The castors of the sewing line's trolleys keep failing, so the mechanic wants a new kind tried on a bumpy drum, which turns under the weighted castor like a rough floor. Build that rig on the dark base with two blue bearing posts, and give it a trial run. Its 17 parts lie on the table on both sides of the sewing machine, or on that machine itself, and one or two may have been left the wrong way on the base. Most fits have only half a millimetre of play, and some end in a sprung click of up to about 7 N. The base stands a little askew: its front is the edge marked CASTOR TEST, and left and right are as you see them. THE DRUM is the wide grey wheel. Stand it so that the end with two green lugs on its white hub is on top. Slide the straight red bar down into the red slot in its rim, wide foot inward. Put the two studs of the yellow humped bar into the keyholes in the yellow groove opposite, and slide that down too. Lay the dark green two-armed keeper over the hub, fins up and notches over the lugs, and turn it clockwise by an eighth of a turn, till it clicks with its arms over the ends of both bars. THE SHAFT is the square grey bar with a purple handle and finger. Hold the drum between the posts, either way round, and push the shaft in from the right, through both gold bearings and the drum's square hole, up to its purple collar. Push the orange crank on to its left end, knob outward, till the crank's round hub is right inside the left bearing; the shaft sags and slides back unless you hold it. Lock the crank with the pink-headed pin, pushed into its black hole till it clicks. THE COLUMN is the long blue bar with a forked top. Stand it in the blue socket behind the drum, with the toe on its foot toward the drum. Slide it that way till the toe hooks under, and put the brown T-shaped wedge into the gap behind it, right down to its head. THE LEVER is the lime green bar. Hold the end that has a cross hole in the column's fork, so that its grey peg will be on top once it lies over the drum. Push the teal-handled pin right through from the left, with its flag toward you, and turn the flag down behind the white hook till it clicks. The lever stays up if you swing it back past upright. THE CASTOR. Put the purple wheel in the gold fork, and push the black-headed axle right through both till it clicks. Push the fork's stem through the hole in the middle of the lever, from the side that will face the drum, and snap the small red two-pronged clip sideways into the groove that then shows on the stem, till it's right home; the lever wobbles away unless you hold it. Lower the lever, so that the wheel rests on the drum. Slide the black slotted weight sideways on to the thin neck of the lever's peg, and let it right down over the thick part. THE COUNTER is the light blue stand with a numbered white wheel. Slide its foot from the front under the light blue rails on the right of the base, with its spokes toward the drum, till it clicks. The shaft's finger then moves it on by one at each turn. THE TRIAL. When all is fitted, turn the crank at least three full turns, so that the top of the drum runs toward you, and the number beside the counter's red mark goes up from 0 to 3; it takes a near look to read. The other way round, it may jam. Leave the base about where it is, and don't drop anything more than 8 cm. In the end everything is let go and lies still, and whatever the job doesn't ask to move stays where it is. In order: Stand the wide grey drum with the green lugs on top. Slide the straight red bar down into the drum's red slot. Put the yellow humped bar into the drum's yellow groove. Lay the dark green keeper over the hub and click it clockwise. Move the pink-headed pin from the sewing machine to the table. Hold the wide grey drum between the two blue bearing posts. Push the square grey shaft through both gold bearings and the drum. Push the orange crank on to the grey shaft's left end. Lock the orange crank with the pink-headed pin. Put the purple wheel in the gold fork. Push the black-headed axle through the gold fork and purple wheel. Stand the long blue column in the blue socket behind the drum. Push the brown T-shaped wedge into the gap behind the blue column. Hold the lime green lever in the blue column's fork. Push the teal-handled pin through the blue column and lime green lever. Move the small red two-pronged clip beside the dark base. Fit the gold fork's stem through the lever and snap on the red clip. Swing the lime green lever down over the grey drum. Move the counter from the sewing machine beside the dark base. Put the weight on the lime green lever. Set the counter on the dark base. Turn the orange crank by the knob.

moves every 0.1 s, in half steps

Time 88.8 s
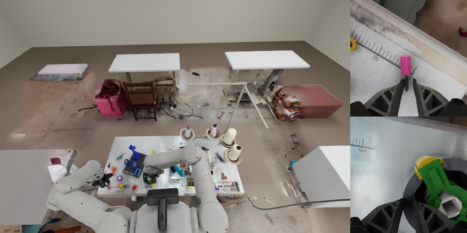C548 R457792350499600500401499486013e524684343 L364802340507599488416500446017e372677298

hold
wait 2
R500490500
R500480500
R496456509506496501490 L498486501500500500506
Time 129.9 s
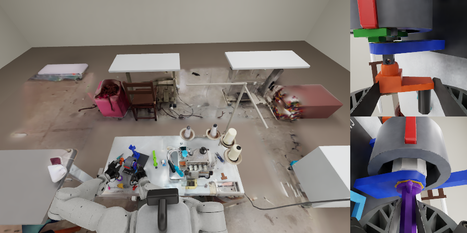C548 R418785377454530584513409540016e521756292 L384788384530541586486591462066e369692291

R496498500 L521500499
R496498500 L518500498
R496498500 L513500499
R496500500 L511498498
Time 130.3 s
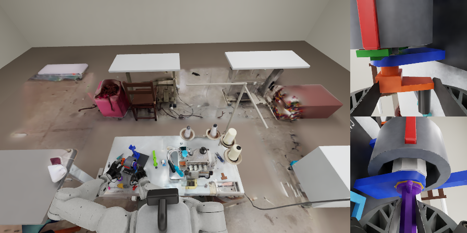C548 R418785377454530584513409540016e521756292 L387788384530541586486591462066e368691290

R496500500 L511498498
R496498500 L506498499
R496498500 L504498500
R496500500
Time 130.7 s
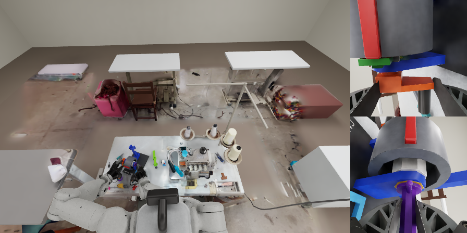C548 R418785377454530584513409540016e521756292 L388788383530541586486591462066e368691290

R496500500
R496498500
R496498500
R496500500
R496500500
R496498500
R496498500
R496500500
R496498500
R496498500
R496498500
R496500500
R496500500 L500500500
R496498500 L503500501
R496498500 L506500499
R496498500 L510500496
R496500500 L510500496
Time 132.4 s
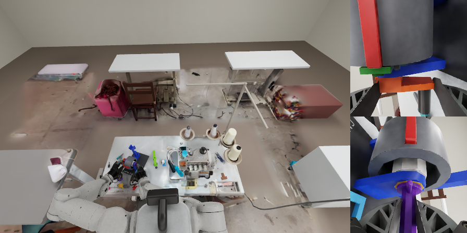C548 R418785377454530584514409540016e521756292 L390788383530541586486591462066e368691290

R496500500 L504500500
R496498500 L504500500
R496498500 L504500500
R496500500 L504500500
R496500500 L504500500
R496498500 L504500500
R496498500
R496500500
R496500500
R496498500
R496498500
R496500500
R496500500
R496498500
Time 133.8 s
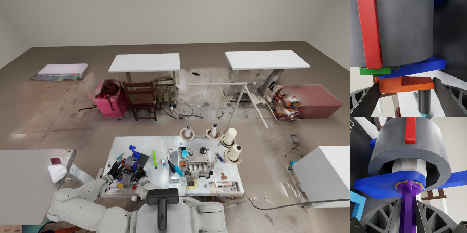C548 R418785377454530584514409540016e521756292 L390788383530541586486591462066e368691289

R496498500 L503500498499500498514
R496500500 L503500498499500498514
R496500500 L498500501500500500511
R496498500 L491500501
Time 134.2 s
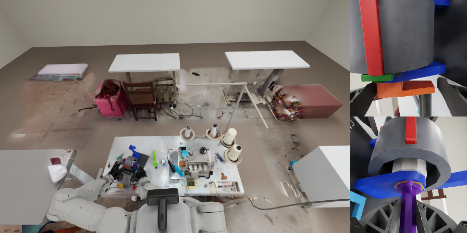C548 R418785377454530584514409540016e521756292 L391788383531541586487591461079e368691289

R496498500 L494500501
R496500500 L496500500
hold
R496498500 L493494488500500500495
R496498500 L491490478500500500495
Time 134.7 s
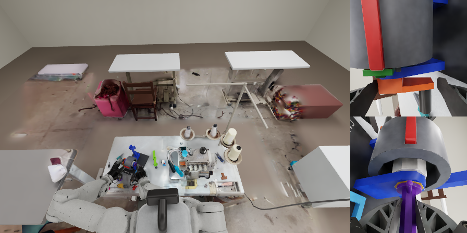C548 R418785377454530584514409540016e521756292 L390788382531541586486591461078e368691288

L485470457495496496492
R496500500 L482450445492492491495
R496500500 L474442443483470473492
R496498500 L474444443473450458495
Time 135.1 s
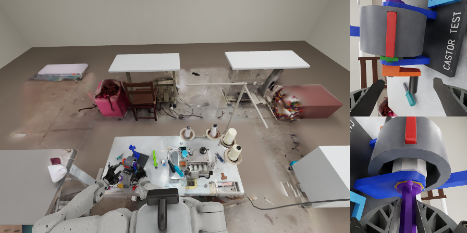C548 R418785377454530584514409540016e521756292 L387784370527549583496587450069e365692263

R496498500 L478454438469440451492
R496500500 L476472432466438450494e535504393
L480490427464438450492e529490423
R496498500 L481500425463438452495
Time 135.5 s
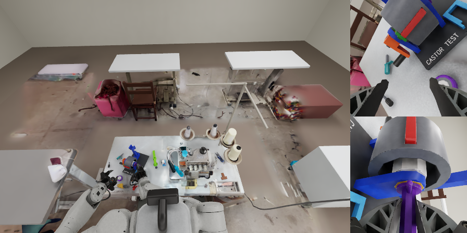C548 R418785377454530584514409540016e521756292 L381778355509565575556559442058e373695237

R496498500 L481498432469436454492
R496500500 L482496441471432457494
R496500500 L481494451476428461492e522514467
R496498500 L483490461479426463495e519526478
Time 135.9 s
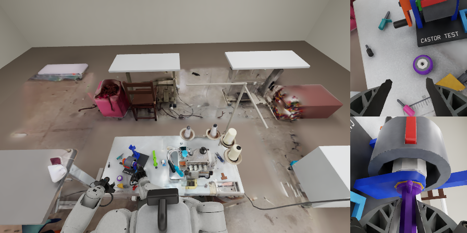C548 R418785377454530584514409540016e521756292 L376779342496580560593525473049e379699228

R496498500 L482494464480426468492
L481492474482424471494
R496500500 L486500481485424472492e520584513
L488504489489424474495e503558531
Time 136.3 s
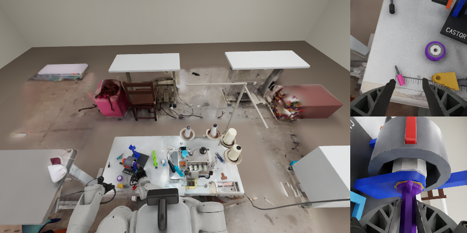C548 R418785377454530584514409540016e521756292 L372780335485589542597505523039e383711228

R496498500 L487536482486436481492
R496498500 L488562484488444484494
R496500500 L497554495495470492492e468476532
R496500500 L498538501498488497495e464458525
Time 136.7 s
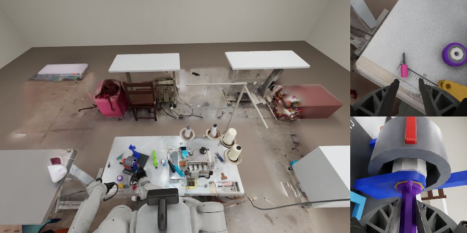C548 R418785377454530584514409540016e521756292 L370789333482593532585499553030e380714233

R496498500 L500522493
R496498500 L501510494
hold
R496500500
hold
R496498500
R496498500
R496500500
hold
R496498500
R496498500
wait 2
L498512504
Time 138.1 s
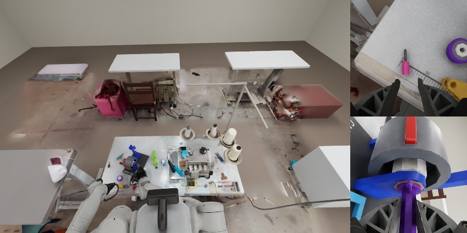C548 R418785377454530584514409540016e521756292 L370792332482594530585500553029e378711235

L494524506
L490536511
L490540514
L491536513e481490531
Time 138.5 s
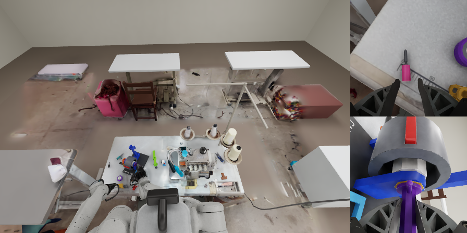C548 R418785377454530584513409540016e521756292 L369798333482594530584499554029e376712238

R496500500 L493528511e482488528
R496500500 L494516506498500501471
R496498500 L497504502498500501471
R496498500 L499498503501500502484
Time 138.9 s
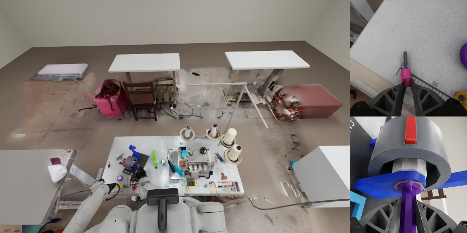C548 R418785377454530584513409540016e521756292 L368802335481594530584500554011e374710242

L500498500500500500489
L500500500500500500489
L500500500500498500489
hold
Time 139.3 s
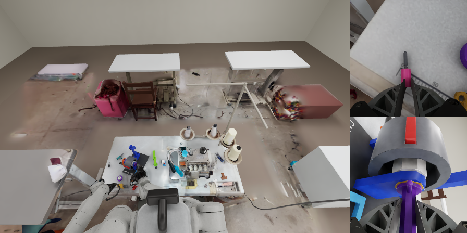C548 R418785377454530584513409540016e521756292 L368802335481594530584500554011e374710242

hold
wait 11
L500486500
L500474500
L501452506499512503490
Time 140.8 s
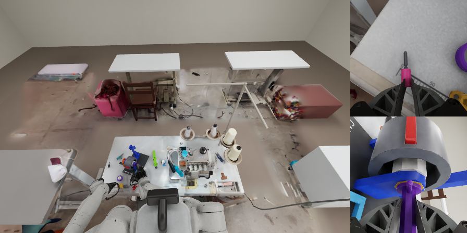C548 R418785377454530584513409540016e521756292 L368798335481594530585500553011e374709241

L504436510498524504490
L507422522497546507490
L510416531496566509490e477432512
L506428529497560511490e474428519
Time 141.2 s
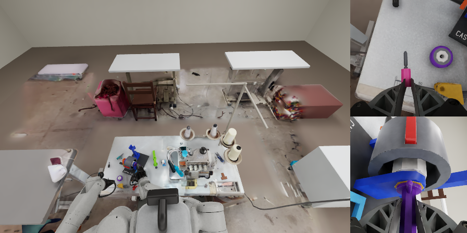C548 R418785377454530584513409540016e521756292 L371782341488593534598505520011e372702241

L505450516493548511490
L507458512494542509490
L508452521496544509490
L506456520498544508490e488446522
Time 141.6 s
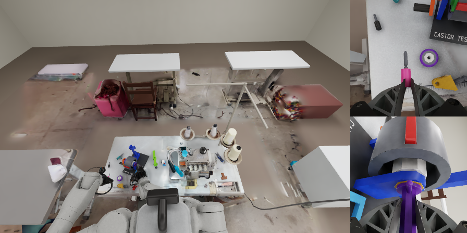C548 R418785377454530584513409540016e521756292 L373773344493594535599510491011e370695244

L505464516496542509490
L505470511494542509490
L506464517495542508490
L508460528499560513490
